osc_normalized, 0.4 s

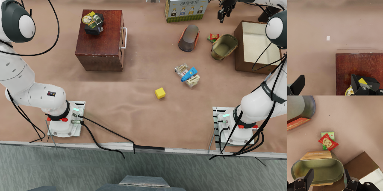R 606 -456 212, -11 -23 -97, 70 -71 9, 62. L 630 470 394, 8 4 -100, 1 -100 -4, 88. Camera -248 27 1080, 34 2 -94, 4 -100 0

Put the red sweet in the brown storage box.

[0.021, 0.079, -0.226, -0.019, 0.071, 0.255, -0.41, 0.000, 0.000, 0.000, 0.000, 0.000, 0.000, -1.00]
